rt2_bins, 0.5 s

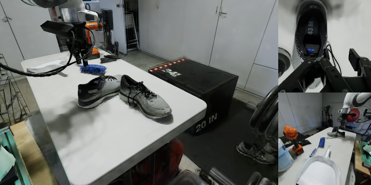R 422 58 175, 0 6 -100, -24 97 6, 39. Camera 145 -606 436, 57 63 -53, 73 -68 -3

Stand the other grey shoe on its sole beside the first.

0 127 121 123 126 130 136 141
